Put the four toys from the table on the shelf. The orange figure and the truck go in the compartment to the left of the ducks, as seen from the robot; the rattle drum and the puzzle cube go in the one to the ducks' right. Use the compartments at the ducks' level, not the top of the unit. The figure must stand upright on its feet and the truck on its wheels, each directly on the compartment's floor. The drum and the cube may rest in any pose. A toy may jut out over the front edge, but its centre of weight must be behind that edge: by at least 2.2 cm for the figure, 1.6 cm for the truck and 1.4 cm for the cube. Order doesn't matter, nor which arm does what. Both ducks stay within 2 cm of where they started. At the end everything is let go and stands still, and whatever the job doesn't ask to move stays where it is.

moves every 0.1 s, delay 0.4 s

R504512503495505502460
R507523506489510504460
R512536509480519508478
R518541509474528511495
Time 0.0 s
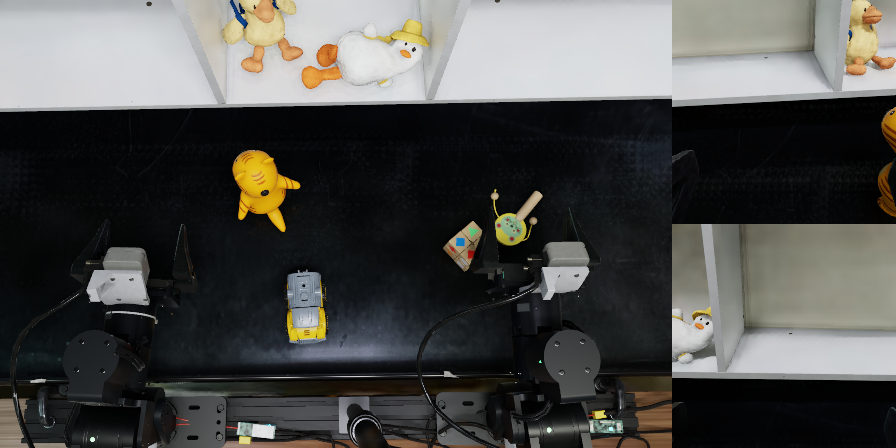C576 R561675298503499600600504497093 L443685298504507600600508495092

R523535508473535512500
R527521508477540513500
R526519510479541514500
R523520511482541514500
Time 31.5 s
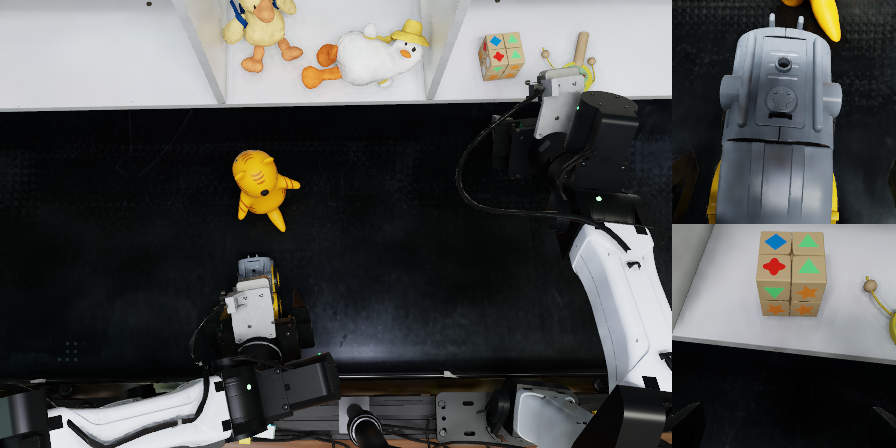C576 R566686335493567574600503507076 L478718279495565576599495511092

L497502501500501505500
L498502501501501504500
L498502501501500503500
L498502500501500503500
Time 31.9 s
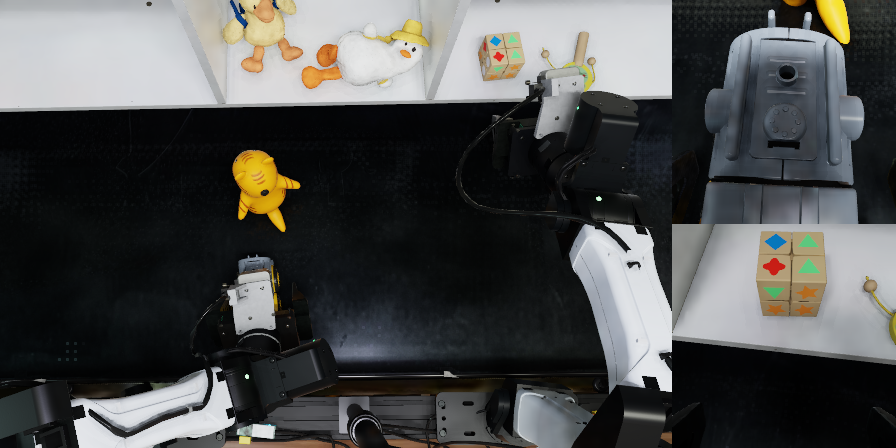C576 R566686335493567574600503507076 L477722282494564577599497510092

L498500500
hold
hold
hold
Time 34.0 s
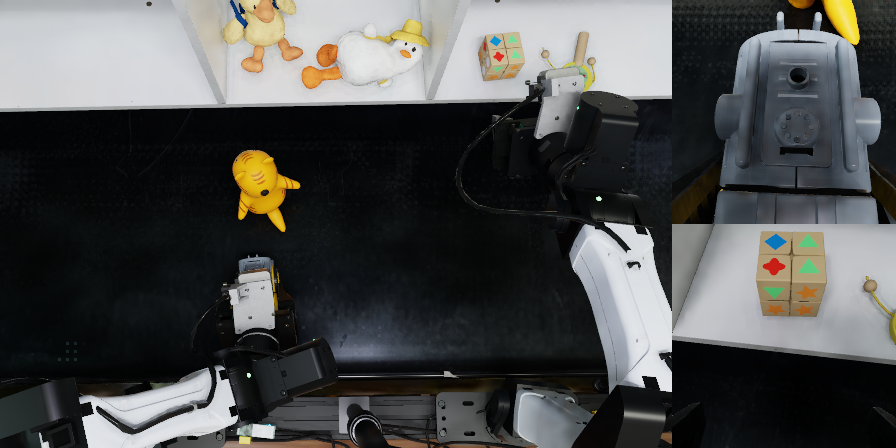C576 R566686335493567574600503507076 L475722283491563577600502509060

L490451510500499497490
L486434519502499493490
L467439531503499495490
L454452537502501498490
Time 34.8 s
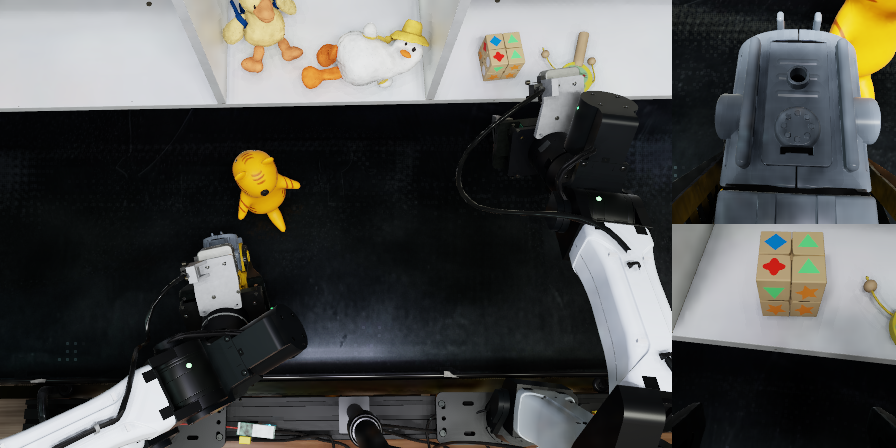C576 R566686335493567574600503507076 L466706287488563576599499517060

L452491540495516504490
L454484545498516502490
L453478549501515501490
L450471551505513501490
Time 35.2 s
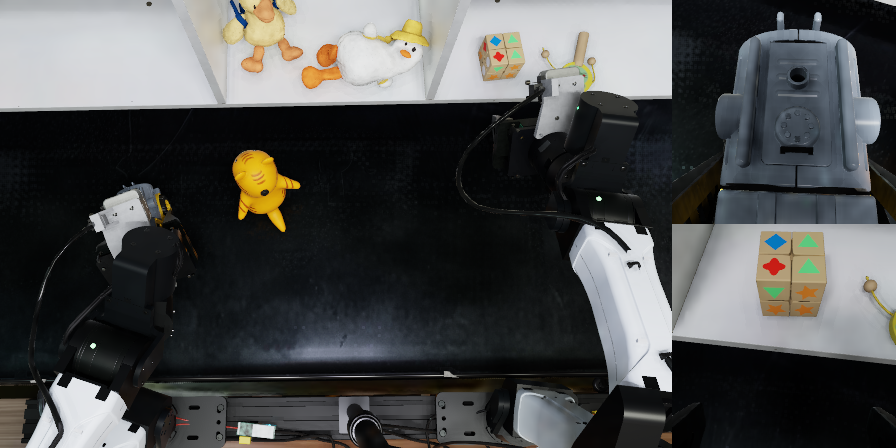C576 R566686335493567574600503507076 L440697302477561575595497532060

L460473544505512501490
L469476535505511501490
L486479523506510501490
L496481515506509501490
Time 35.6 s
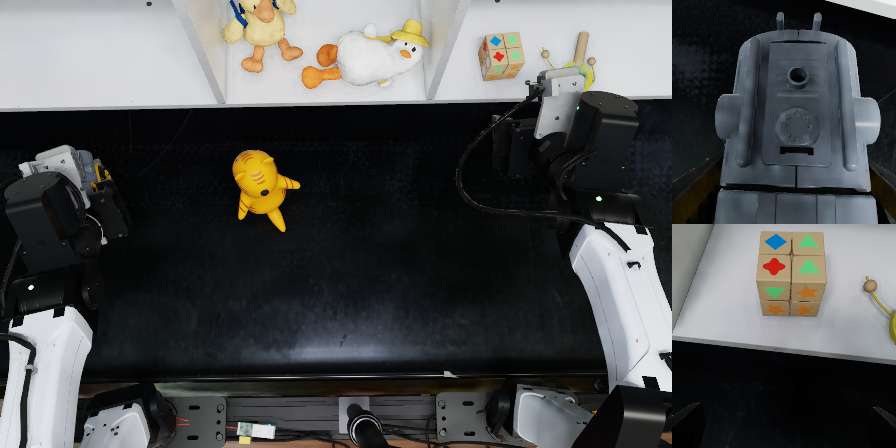C576 R566686335493567574600503507076 L416698315476568569595501531060

L502482511506507501490
L501482510506506501490
L500483509505505501490
L500483509505504501490
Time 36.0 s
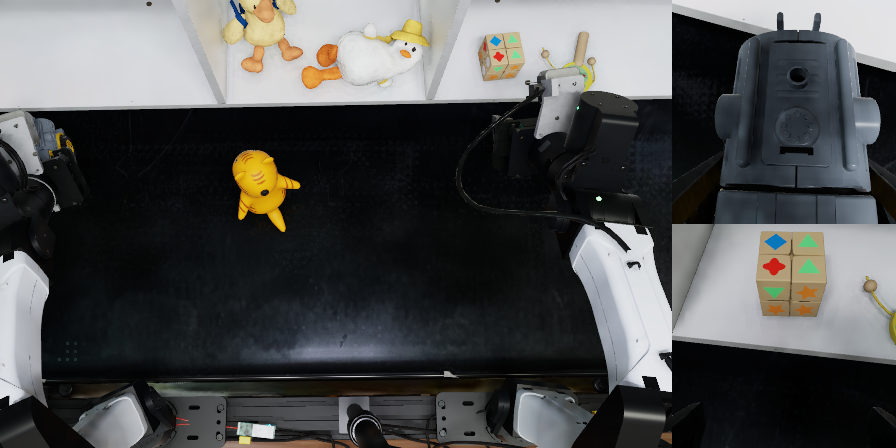C576 R566686335493567574600503507076 L405696323479569570596501528060

L500486507504503501490
L501492504503502500490
L500496501
L500497500
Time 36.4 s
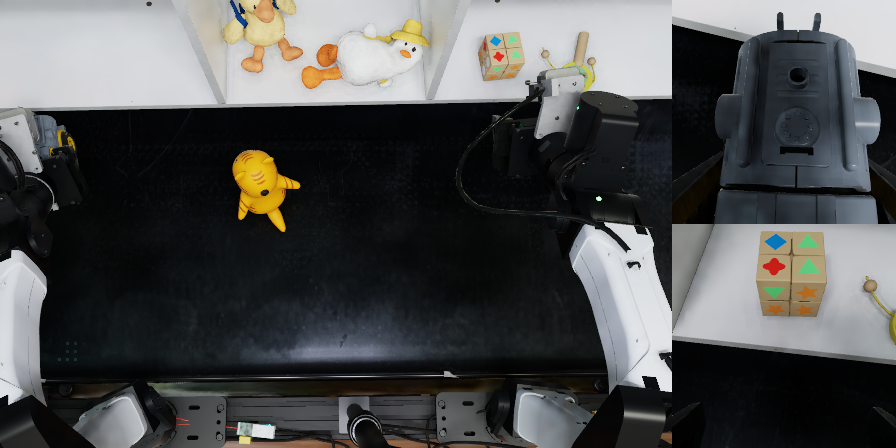C576 R566686335493567574600503507076 L405694325482567572597500524060

hold
hold
hold
hold
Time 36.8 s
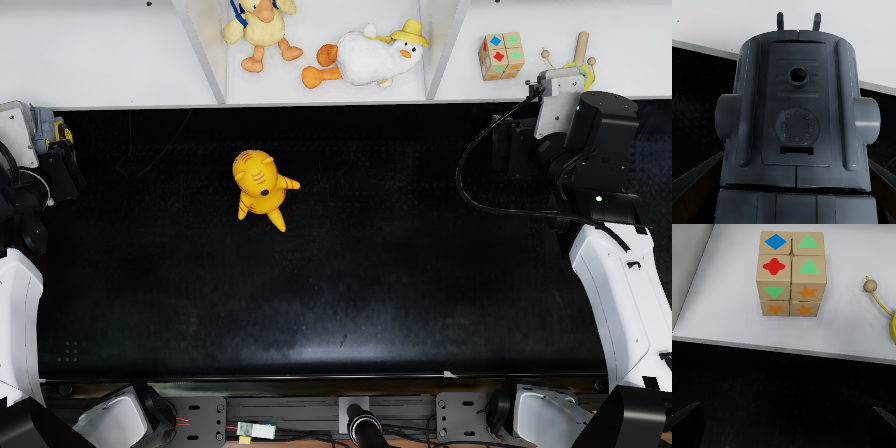C576 R566686335493567574600503507076 L406692326484565574598499522060

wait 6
L496498510
L493499520
L489501537
L487509546497500499490
L485513551496499499490
L487512553496500499490
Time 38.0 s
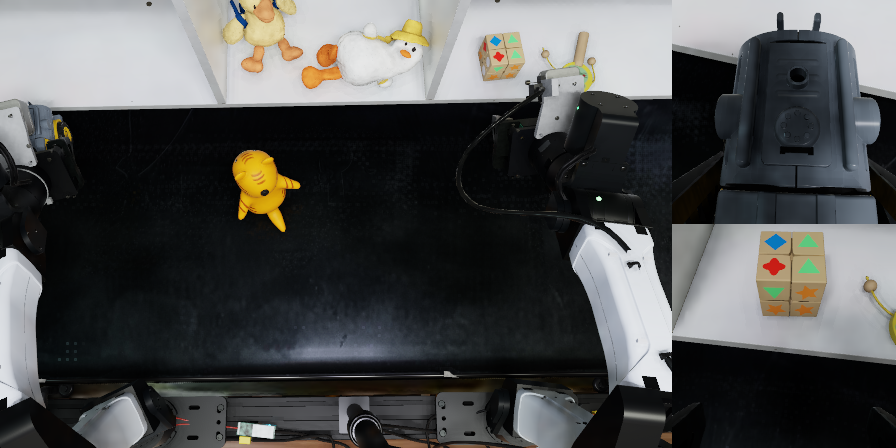C576 R566686335493567574600503507076 L406691327484565575598499521060

L487511554497499499490
L487513553497499499490
L491527542496499498490
L494540532495499498490
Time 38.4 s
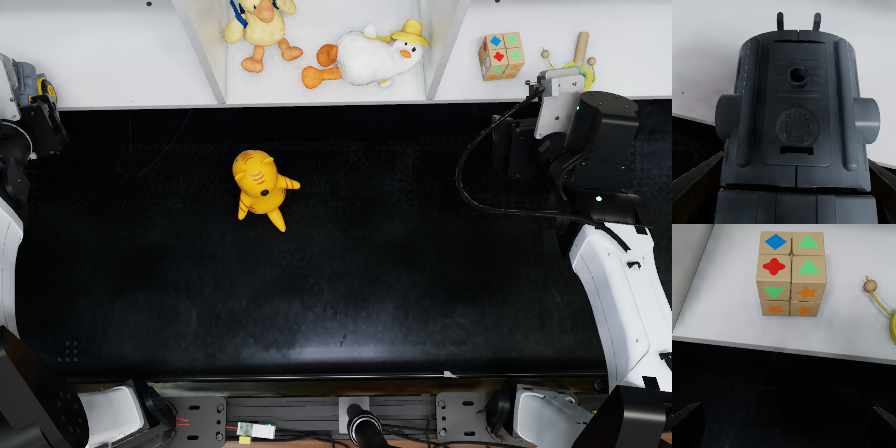C576 R566686335493567574600503507076 L399689343483563576598501521060

L499543517495499498490
L502539508495499498490
L503527502496499498490
L504523500496499498490
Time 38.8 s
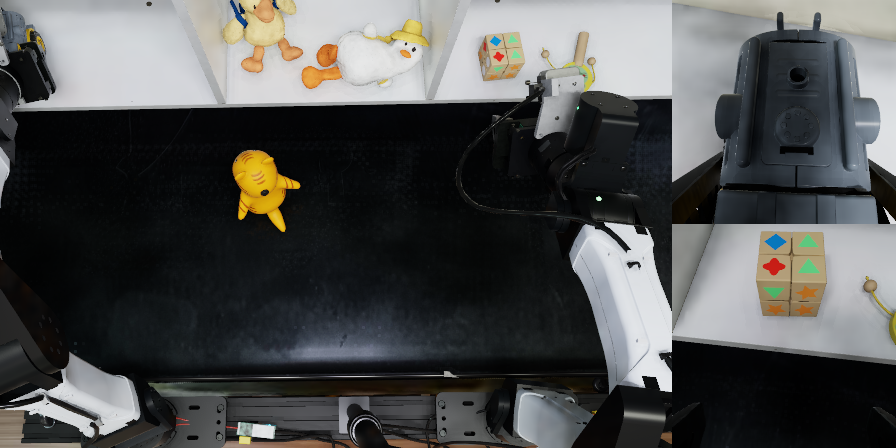C576 R566686335493567574600503507076 L394689360483562577598501521060

L505525499495499498490
L505525498495499498490
L505526498494499498490
L506526498494500498490
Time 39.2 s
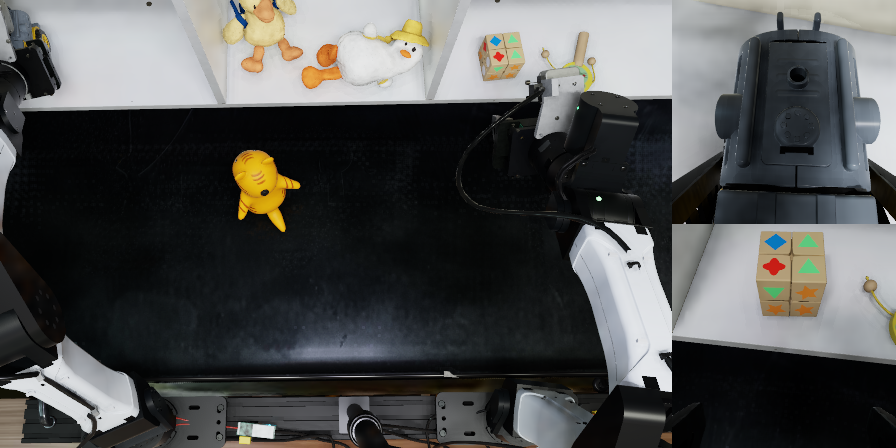C576 R566686335493567574600503507076 L392694363483562577598501521060

L505524497495500498490
L503517497496500498490
L502510496
L501505498
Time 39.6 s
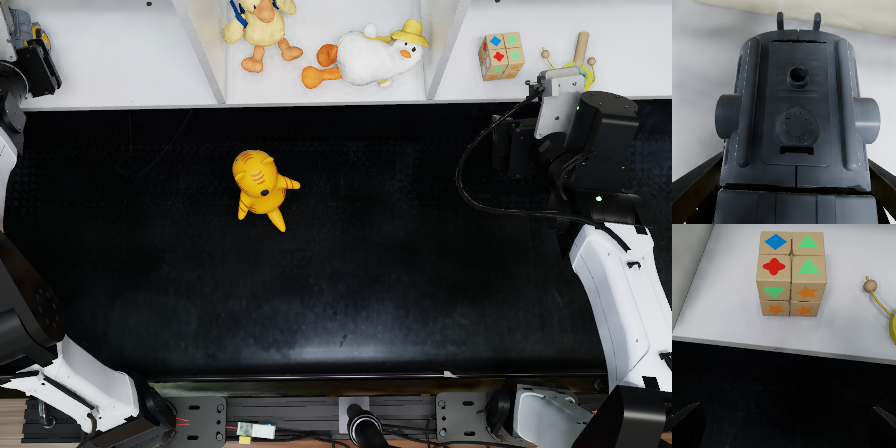C576 R566686335493567574600503507076 L393695364482562577598501521060

L502504498
L501503498
L501503498
L501503498
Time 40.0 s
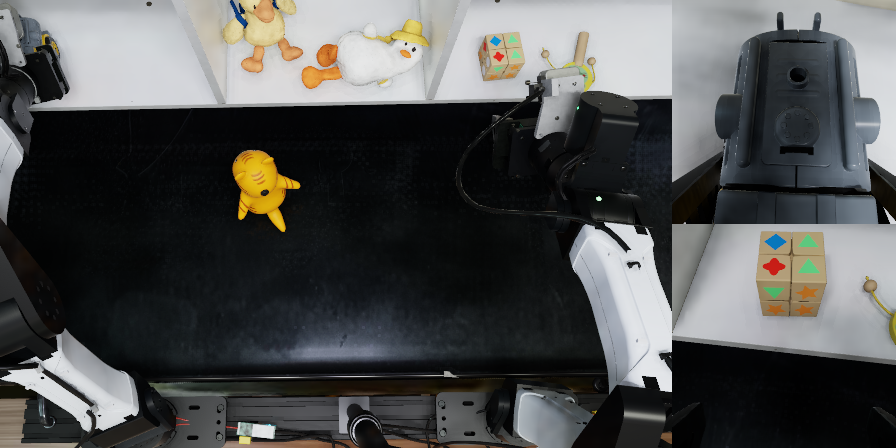C576 R566686335493567574600503507076 L394699364483564575598500521060

L501503498
L501503498
L501503498
L501503498
L501503498
L501503498
L501502498
L501503498499500500527
L501502499499500500526
L500498501501500501516
L497489507504500502500
L497489506503500502500
L497491504
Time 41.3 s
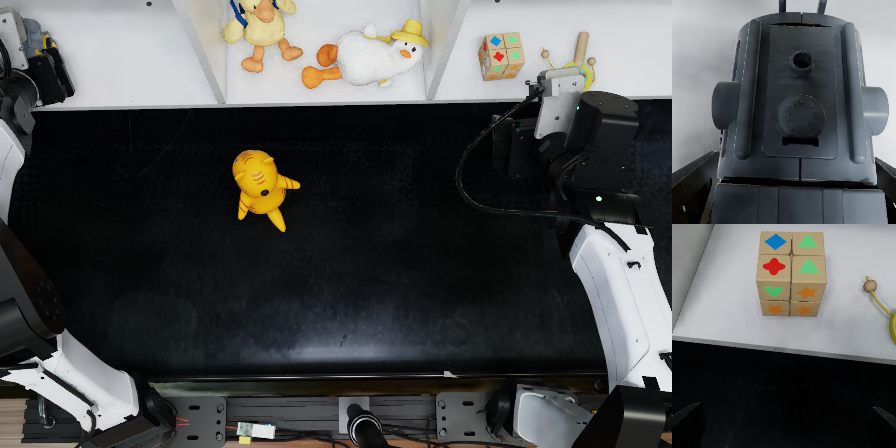C576 R566686335493567574600503507076 L394702362484567573598500521077

L500485492
L503480480
L510470458503501501500
L515459441504502501500
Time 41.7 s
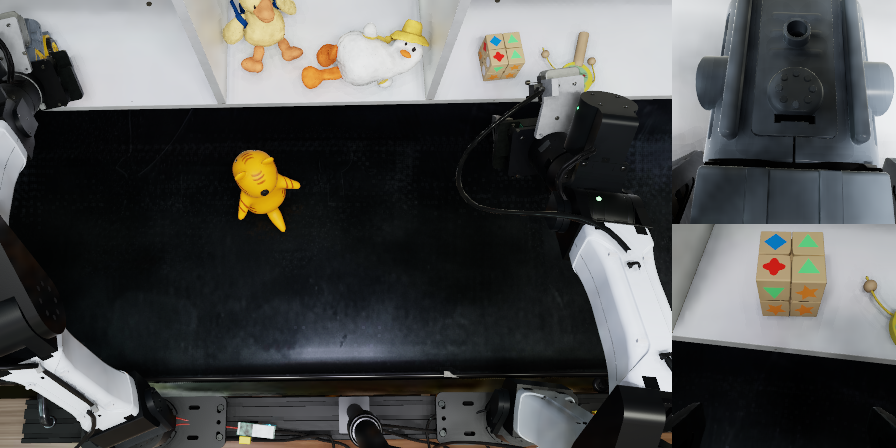C576 R566686335493567574600503507076 L395702362484567573598500521085

L529456440508507501500
L540460446510511501500
L557473456510516500507
L567482463510518499507
L575485468511521499500
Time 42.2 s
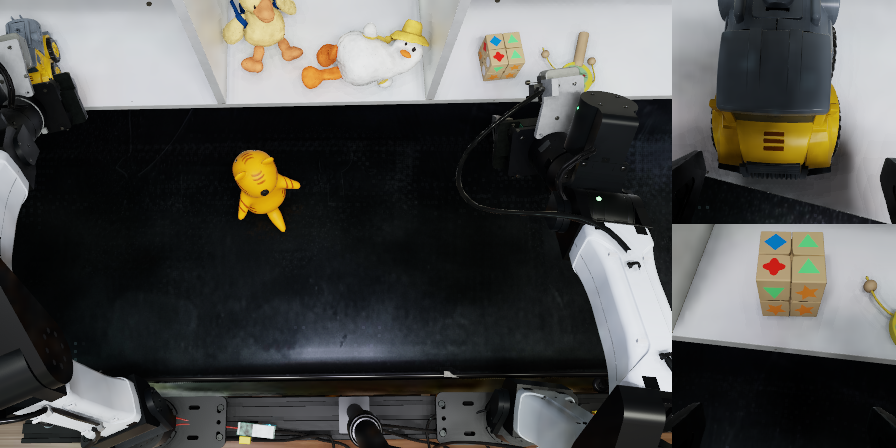C576 R566686335493567574600503507076 L399696349485566573598500521085

L575486469512522499500
L573485469512522499500
L572486468512521498500
L572492468511520498500
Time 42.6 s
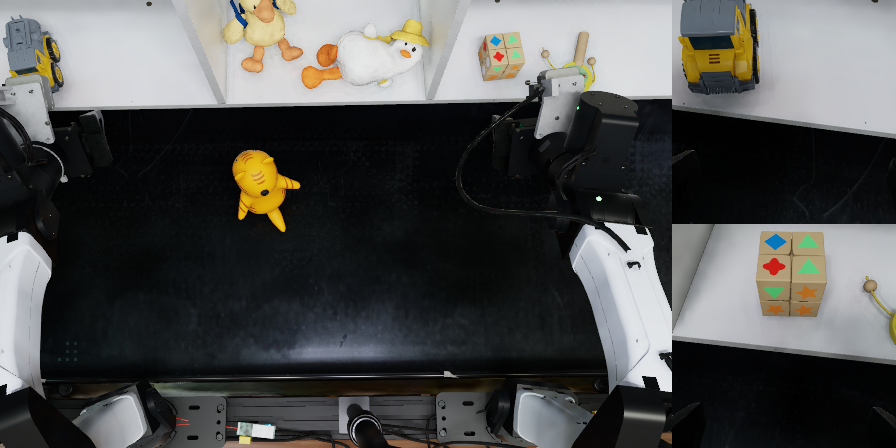C576 R566686335493567574600503507076 L413687335492559580599499511091

L571499467510518498500
L565513469508515498500
L558525470506511498500
L542528476503505499500
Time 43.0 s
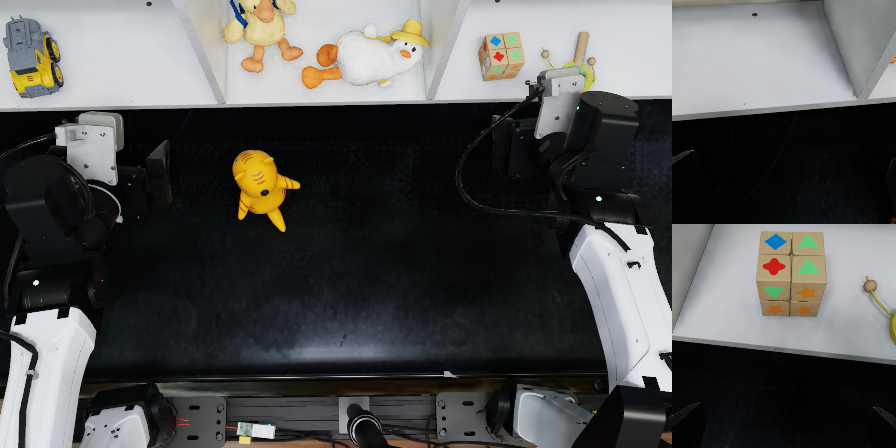C576 R566686335493567574600503507076 L442681324515546587599500483091

L528527482501501499500
L509515492501497500500
L499509497500496500500
L494506499499496500500
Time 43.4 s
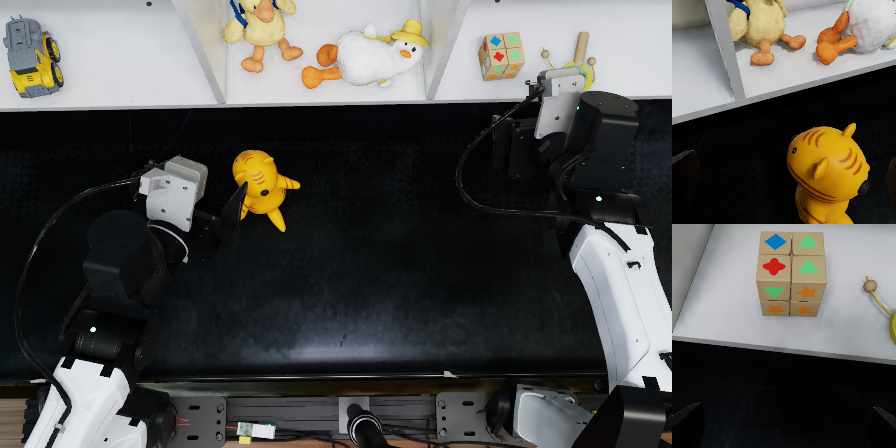C576 R566686335493567574600503507076 L468684313537535586592501460091

L496505499
L497505499
L498505498
L499503499
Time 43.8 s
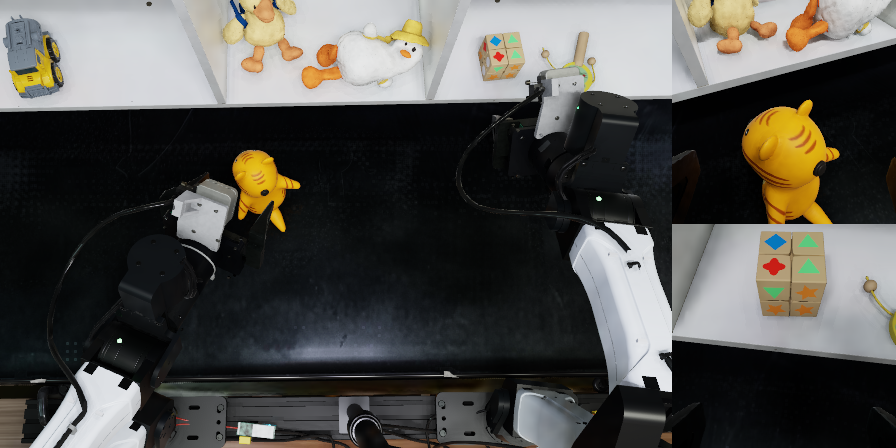C576 R566686335493567574600503507076 L473687310538534586591502459091

L499501499
hold
hold
hold
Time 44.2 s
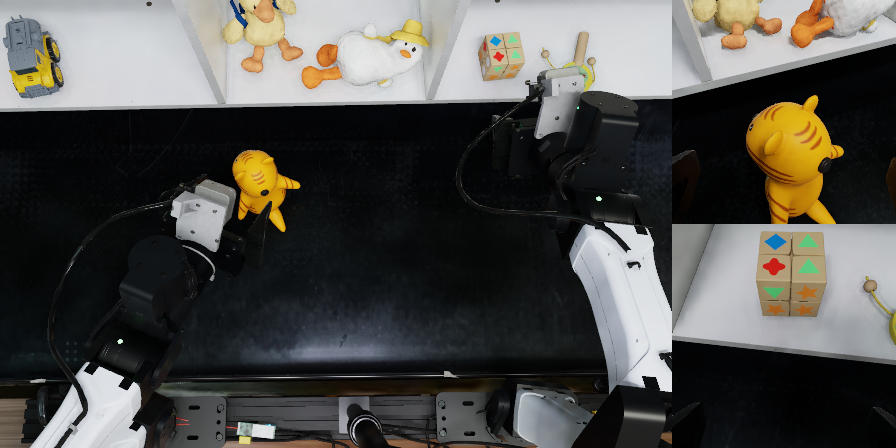C576 R566686335493567574600503507076 L472689310536534587592501461091

hold
hold
hold
hold
L503507507
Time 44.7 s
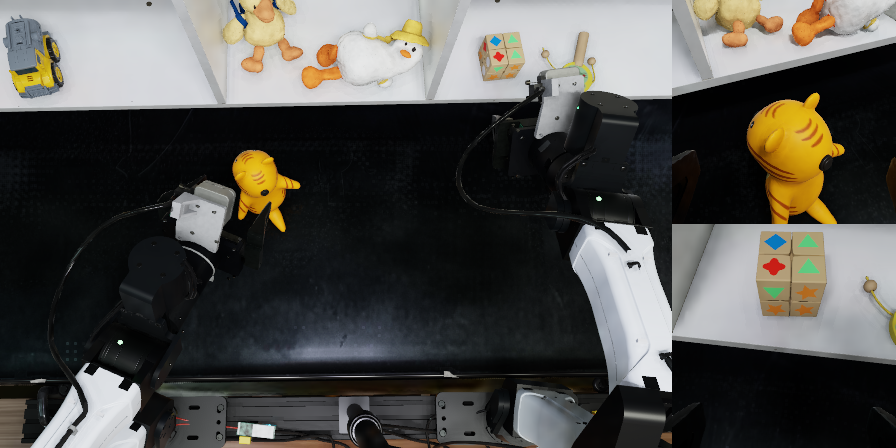C576 R566686335493567574600503507076 L472689310536534587592501461091

L506514515
L510527525
L511539529496500502500
L511541529495500503500
L511540527495500503500
L509526523
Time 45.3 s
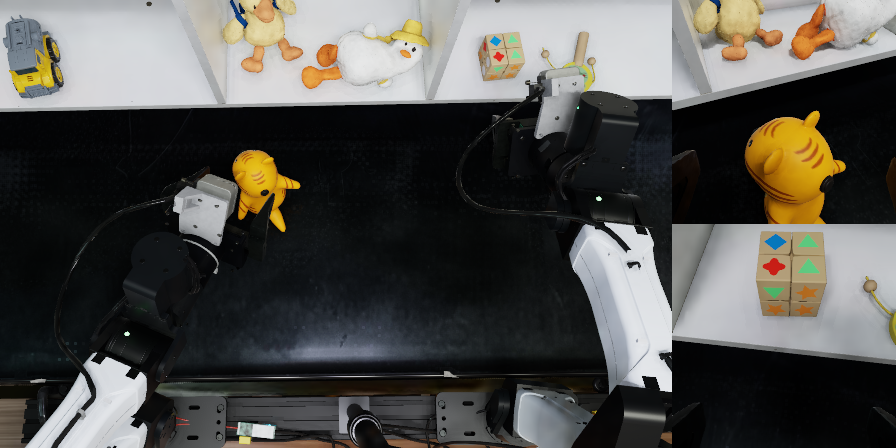C576 R566686335493567574600503507076 L474689313537530588592501461091

L508512520
L506499516
L504495512503500499500
L503493510
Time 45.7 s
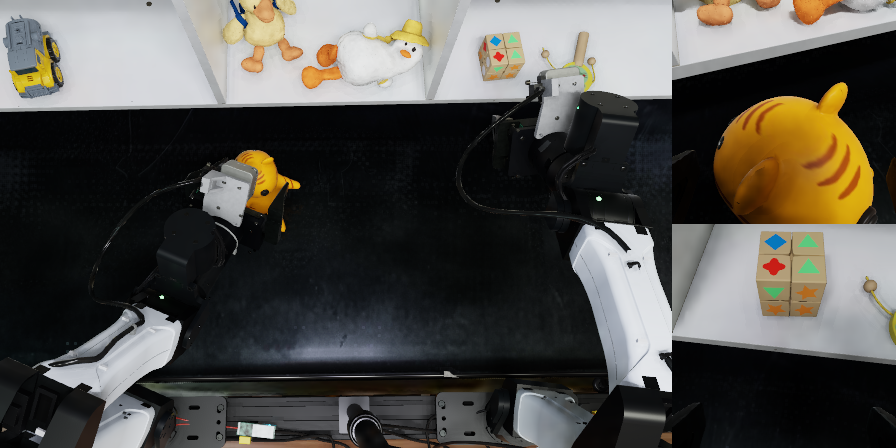C576 R566686335493567574600503507076 L477702320536535586592501461091

L503495509
L503496508
L503496508
L502495507
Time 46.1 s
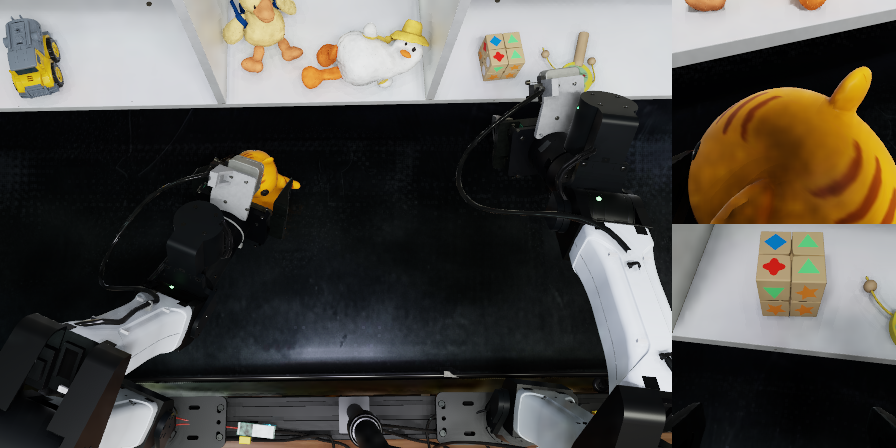C576 R566686335493567574600503507076 L478706323536536586592501461091

L501496504
L500498502
hold
hold
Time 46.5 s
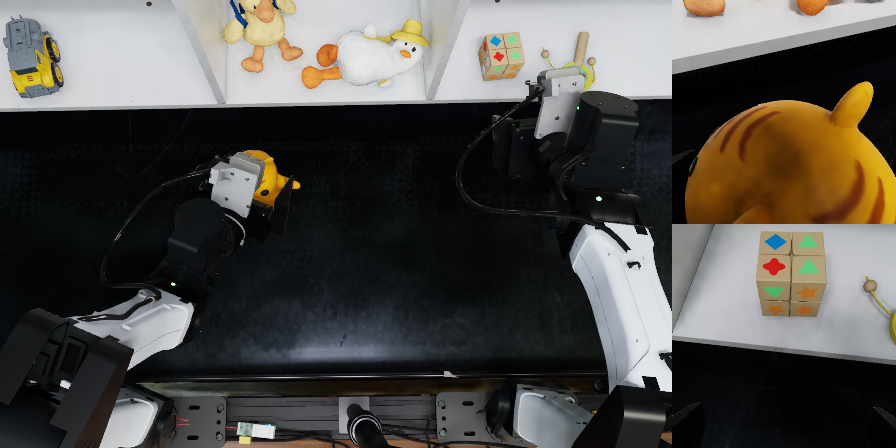C576 R566686335493567574600503507076 L478706324536536586592501461091

L500500500500500500495
L500500500500500500495
L500500500500500500492
L500500500500500500492
L500500500500500500492
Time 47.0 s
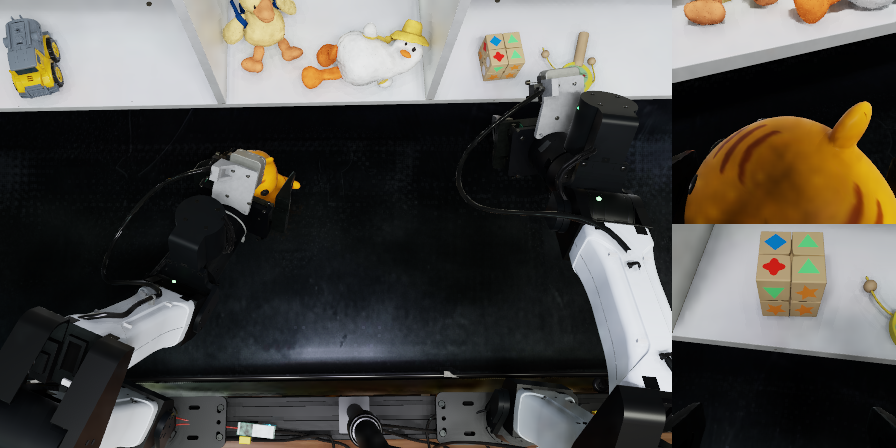C576 R566686335493567574600503507076 L479705325536535587592501461090

L500500500500500500492
L500500500500500500492
L500500500500500500492
L500500500500500500492
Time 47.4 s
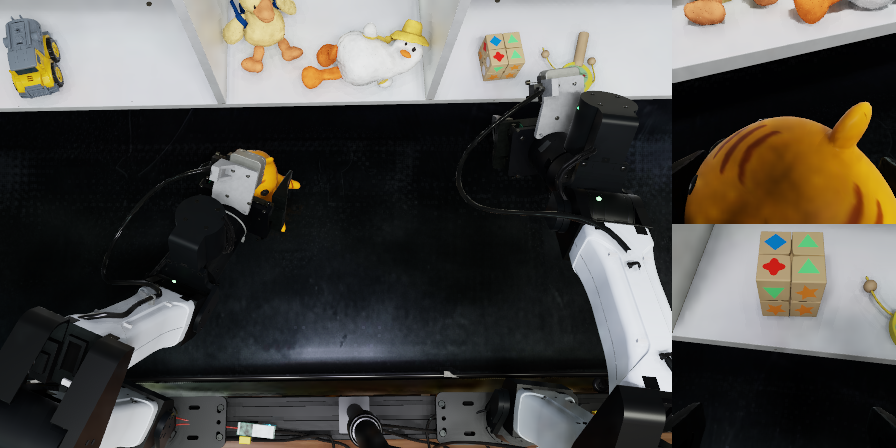C576 R566686335493567574600503507076 L479705325536535587592501461081

L500500500500500500492
L500500500500500500492
L500500500500500501492
L500500500500500500492
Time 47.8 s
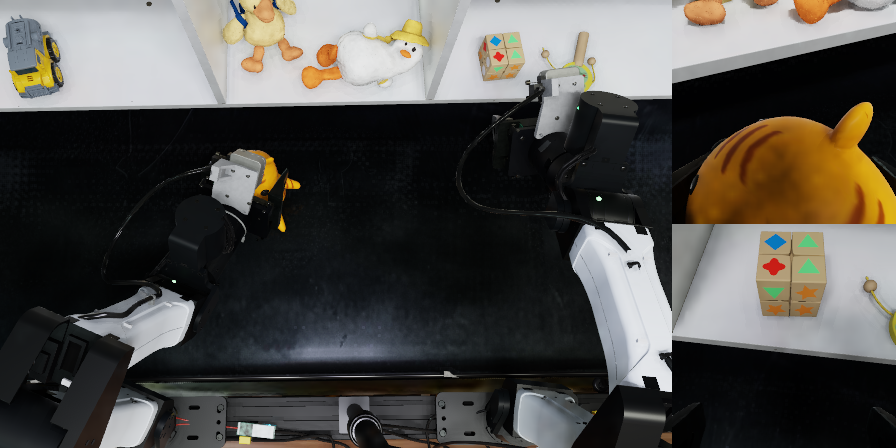C576 R566686335493567574600503507076 L479705325536535587592501461069

L500500500500500500492
L500500500500500500492
L500500500500500500495
L500500500500500500495
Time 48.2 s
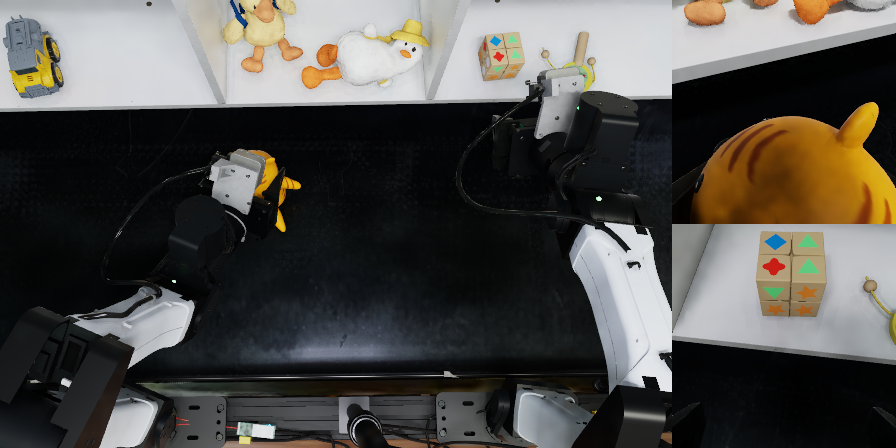C576 R566686335493567574600503507076 L479705325536535587592501461058

L498488501500499500506
L495475502
L478456508501493500500
L462439515504487499500
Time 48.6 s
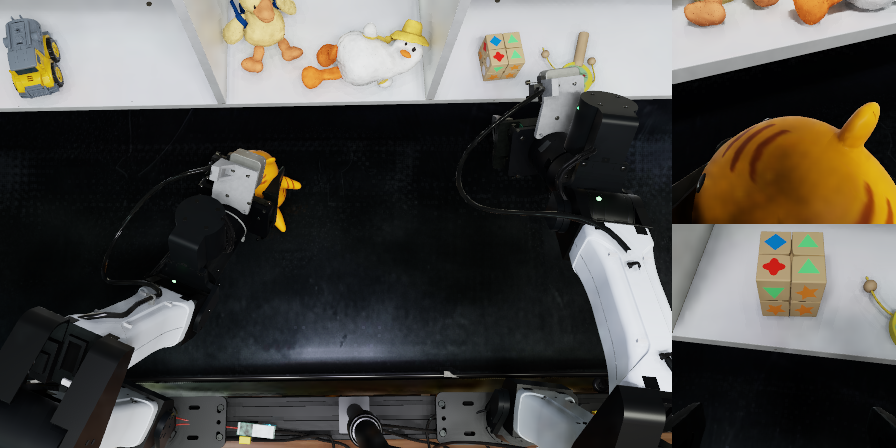C576 R566686335493567574600503507076 L479705325536534587592501461057

L447432525507480498500
L440435528508476498500
L434447527506475499500
L432454525504475499500
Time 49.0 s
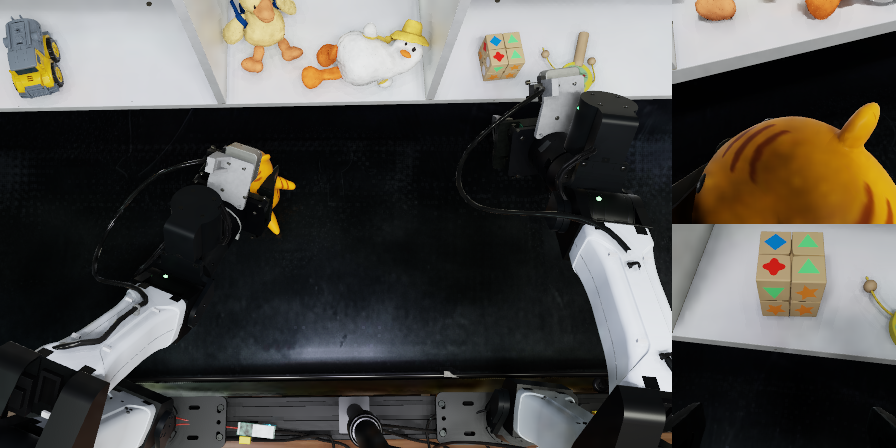C576 R566686335493567574600503507076 L475701326532541585593501464057

L442460520504480499500
L455465516504486499500
L474480508503493499500
L487491503501496499500
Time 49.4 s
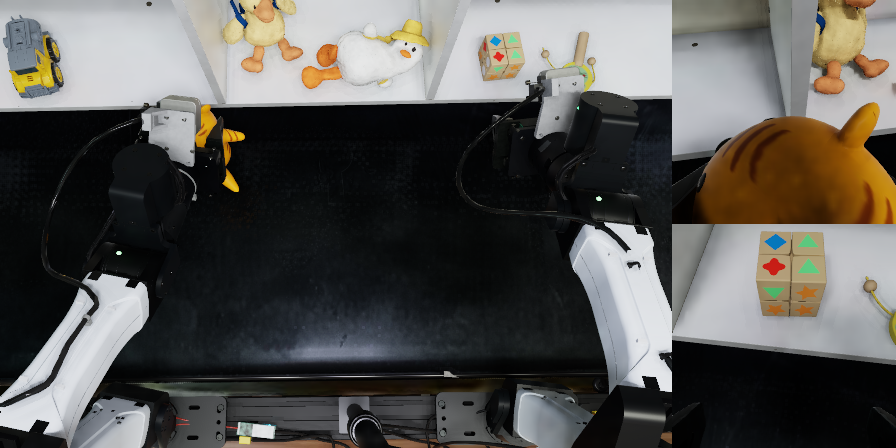C576 R566686335493567574600503507076 L456684336511538592599503487057

L496498501
L498498501
L498496501
L498496501
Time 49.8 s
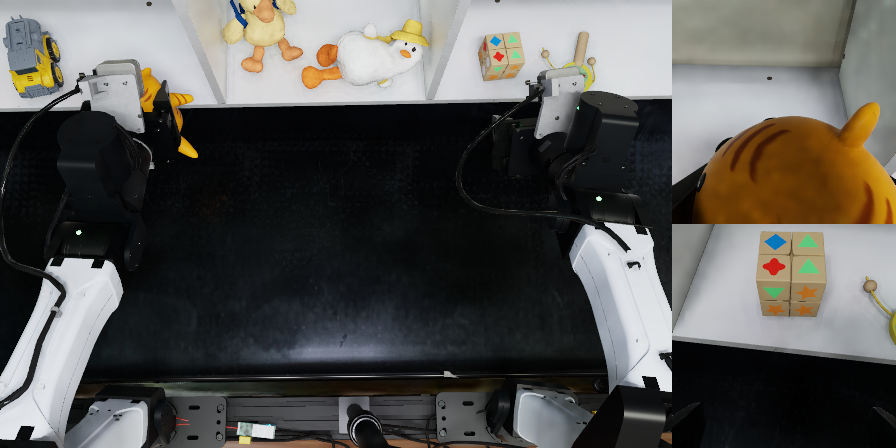C576 R566686335493567574600503507076 L442674341497535594600503502057

L498496500
L498497500
L498498500
L498498500
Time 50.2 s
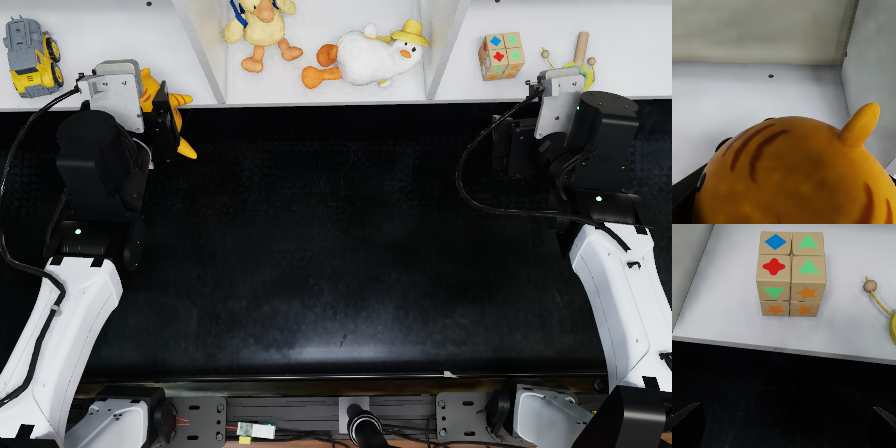C576 R566686335493567574600503507076 L442675341497536593600503503057

hold
hold
hold
hold
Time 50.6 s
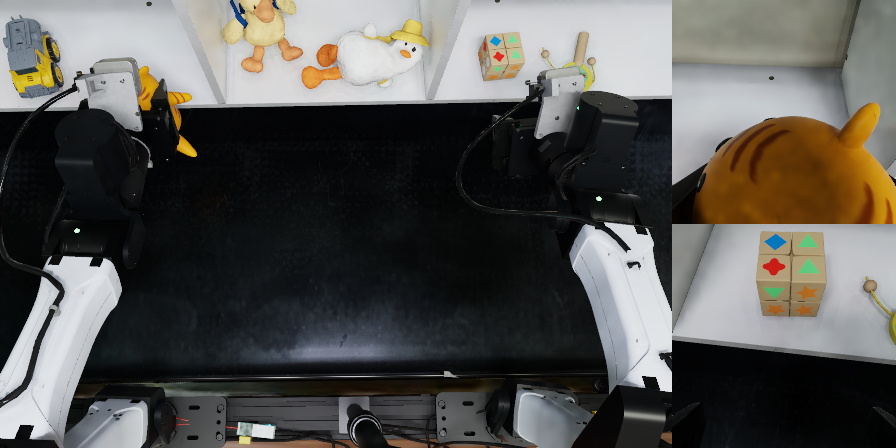C576 R566686335493567574600503507076 L442674341496535593600502503057

L497499512
L494499524
L492501539
L492504546
L492504549
L493503550
L495510546500503501500
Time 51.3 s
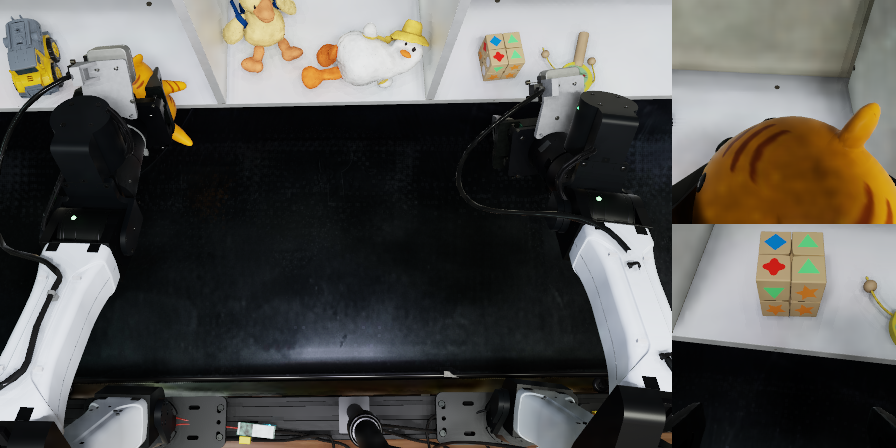C576 R566686335493567574600503507076 L439673346494535594600502505057

L496519542500504501500
L500526526499504501500
L502528512498504501500
L504519504499503501500
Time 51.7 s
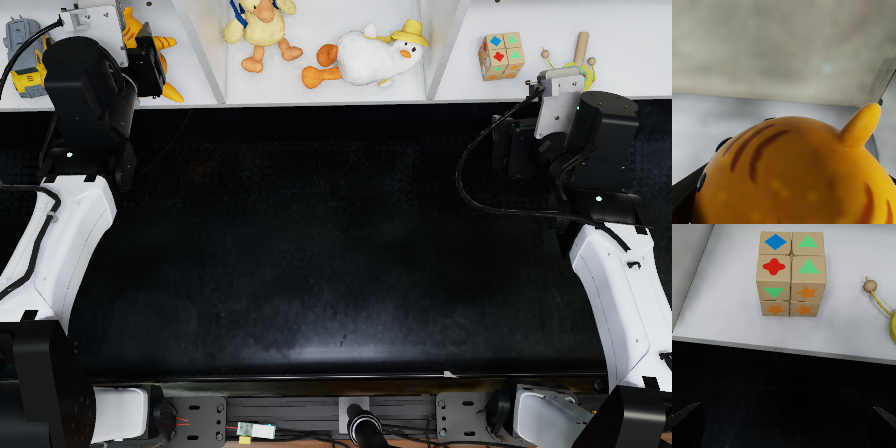C576 R566686335493567574600503507076 L435674361493536593600501507057

L505513501499503501500
L504515499498503501500
L504516498497503501500
L504516498497503501500
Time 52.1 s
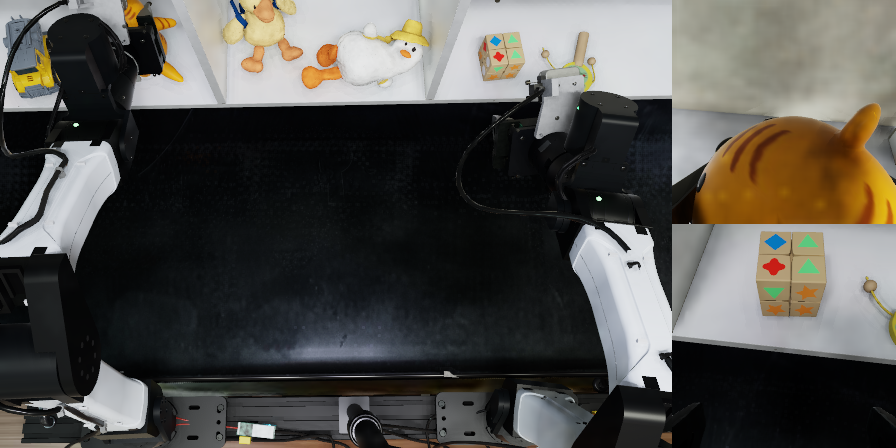C576 R566686335493567574600503507076 L433679372493534594600501507057

L504517498496503501500
L504516497496502501500
L503514497497502501500
L502509497
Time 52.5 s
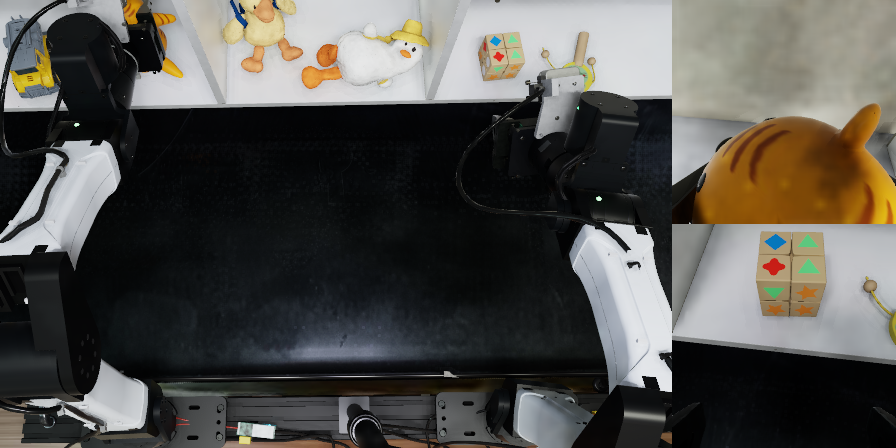C576 R566686335493567574600503507076 L433678372493532594600501507057

L501505499
hold
hold
hold
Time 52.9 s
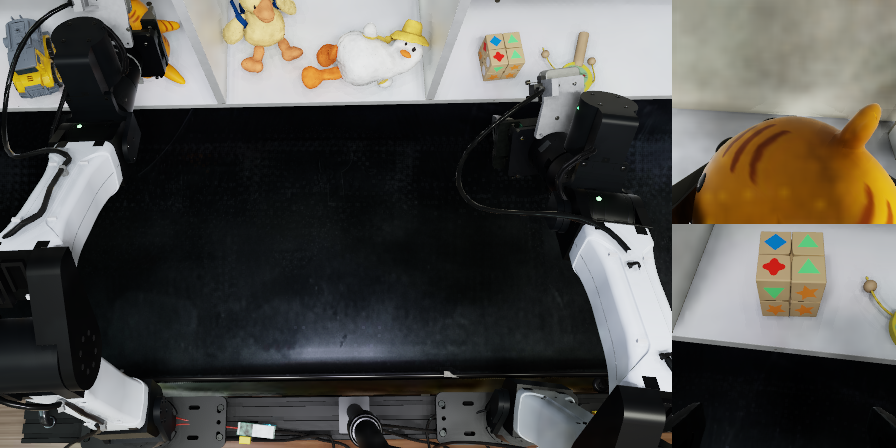C576 R566686335493567574600503507076 L434681372495534594600502505057

L500501499500500499535
L500501499500500499535
L500501499499500500519
hold
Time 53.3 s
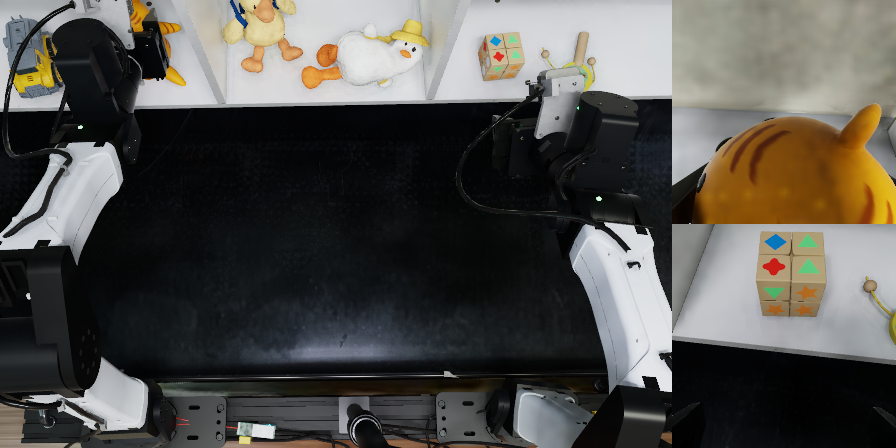C576 R566686335493567574600503507076 L434682372496535594600502504057

hold
hold
hold
L499498501
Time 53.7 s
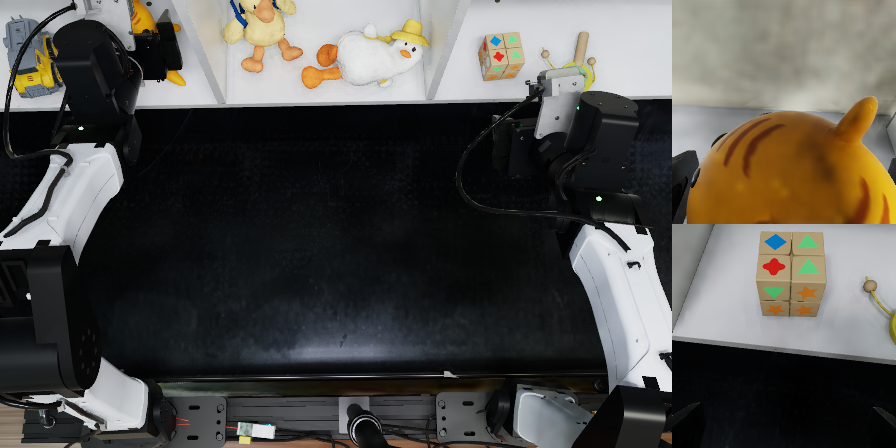C576 R566686335493567574600503507076 L434682371496535594600502503091

L500497499
L500497496
L500497489
L500497482
L501492475
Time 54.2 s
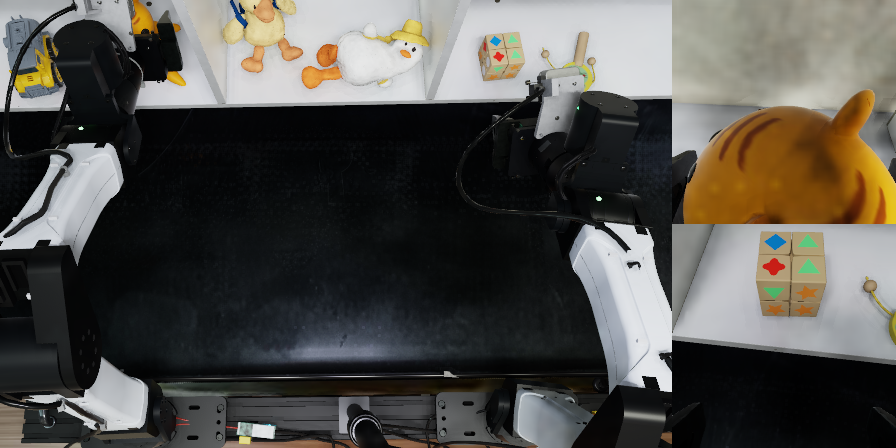C576 R566686335493567574600503507076 L434683371496536593600502503091

L501482472504499500500
L501477460505499500500
L502477449505499500500
L502478444505499500500
L502480445505499500500
